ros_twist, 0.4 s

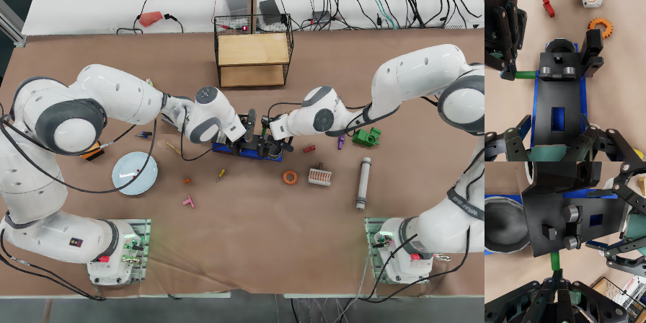R 452 -46 62, 37 46 -81, 18 82 55, 0. L 386 47 43, -2 -31 -95, -98 17 -4, 79. Camera -57 34 1055, 33 2 -94, -1 -100 -2

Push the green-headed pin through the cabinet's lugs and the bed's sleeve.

right_twist: {linear: {x: -0.001, y: -0.001, z: 0.000}, angular: {x: 0.00, y: 0.00, z: 0.00}}
right_gripper: {position: 0.000}
left_twist: {linear: {x: 0.000, y: 0.000, z: 0.000}, angular: {x: 0.00, y: 0.00, z: 0.00}}
left_gripper: {position: 0.079}
